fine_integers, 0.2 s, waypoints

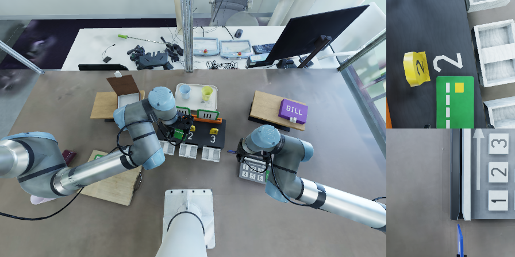R 316 -280 83, 0 0 -100, -96 27 0, 3. L 424 63 154, 0 0 -100, -95 33 0, 68. Camera 192 -36 802, 35 0 -94, -1 -100 -1
31619,-27972,8266,18984,-24999,-46,344,42430,6343,15407,18215,-25563,55,6756

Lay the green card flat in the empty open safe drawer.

31542,-27701,8009,18938,-25038,-40,0,42616,6399,14206,18171,-25623,53,6817
